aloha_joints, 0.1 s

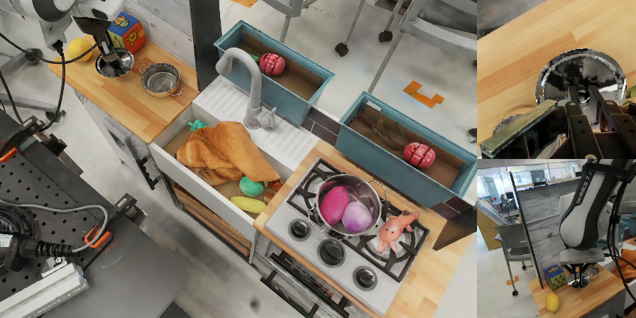R joints 26 52 -3 -100 3 155 46, 591 247 76, 2 1 -100, 41 91 1, 17. Camera 323 -401 766, 34 29 -90, 65 -76 0
[0.446, 0.911, -0.057, -1.750, 0.045, 2.714, 0.795, 0.19]

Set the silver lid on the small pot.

[0.406, 0.913, -0.079, -1.725, 0.094, 2.669, 0.846, 0.00]
